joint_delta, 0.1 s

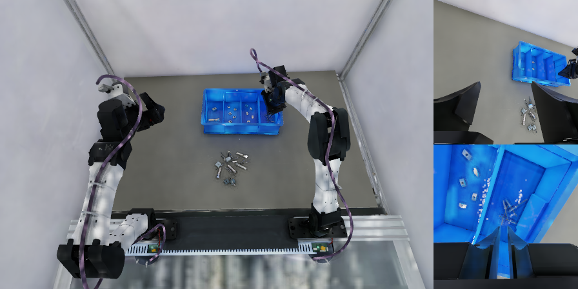R joints 14 123 101 -42 -1 -4, 479 -182 72, 42 14 -90, 31 -95 0, 11. L joints -2 56 59 -25 7 -23, 332 267 300, 92 -14 -37, 2 -92 39, 84. Camera -149 21 952, 47 3 -88, -1 -100 -4

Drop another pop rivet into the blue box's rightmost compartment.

R501491509490502500501
